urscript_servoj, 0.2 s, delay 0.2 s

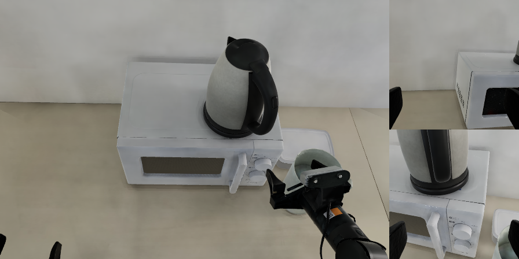R joints -2 50 -49 28 29 -27, 297 -245 356, 89 22 -40, 22 -97 -5, 99. L joints -5 2 -26 -8 30 4, 147 271 353, 99 -14 -2, -14 -99 4, 99. Camera -2 -1 981, 54 -5 -84, -2 -100 4
servoj([-0.0324, 0.8748, -0.8482, 0.4924, 0.5068, -0.4782]) # right
rq_move(0) # right
servoj([-0.0930, 0.0295, -0.4452, -0.1312, 0.5172, 0.0666]) # left
rq_move(0) # left

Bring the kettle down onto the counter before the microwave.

servoj([-0.0753, 1.1500, -1.2366, 0.8121, 0.6190, -0.8065]) # right
